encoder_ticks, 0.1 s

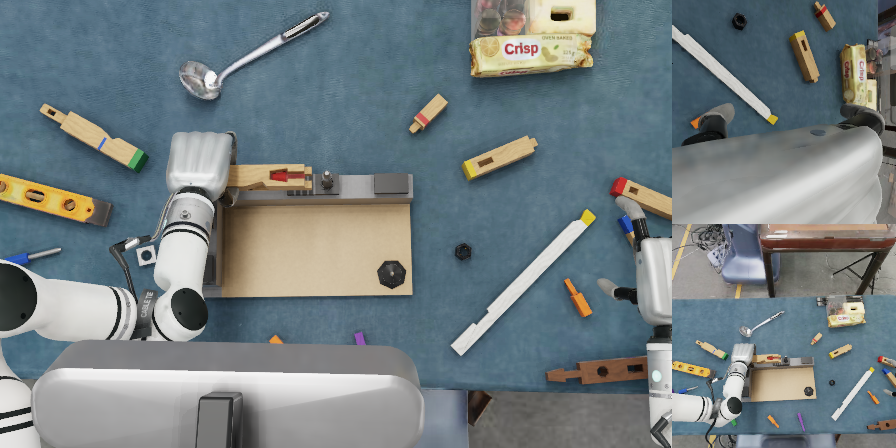R joints 6 -69 5 -89 -83 82 -4, 345 -417 187, 48 34 -81, 87 -7 49, 106, tips 1 72 142, -5 164 144, -17 78 93, -35 75 87, -51 83 81. L joints -83 -83 -7 -101 -14 67 45, 453 110 123, 1 -34 -94, 100 3 0, 31, tips -1 89 121, 19 118 150, 18 80 75, 34 84 73, 51 87 68. Camera 226 -42 1136, 15 0 -99, 0 -100 0
2112,1268,2106,1031,1100,2984,1997,106,1,72,142,-5,164,144,-17,78,93,-35,75,87,-51,83,81,1107,1099,1969,904,1889,2815,2563,31,-1,89,121,19,118,150,18,80,75,34,84,73,51,87,68

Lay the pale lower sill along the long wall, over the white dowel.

2112,1268,2106,1031,1100,2984,1997,106,1,72,142,-5,164,144,-17,78,93,-35,75,87,-51,83,81,1115,1084,1973,916,1897,2816,2558,0,-1,88,122,19,118,150,18,80,75,34,84,73,51,87,68
